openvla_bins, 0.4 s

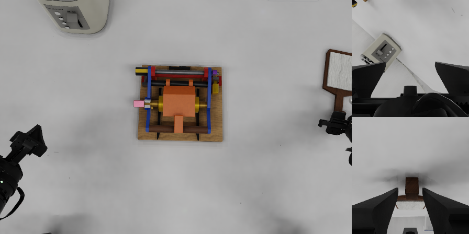R 448 5 759, 12 -33 94, -98 -21 5, 40. L -314 52 591, -1 -60 80, -71 57 42, 87. Camera 759, 0 -24 -97

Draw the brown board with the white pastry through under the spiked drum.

128 126 134 128 128 128 117 128 128 128 128 128 128 255
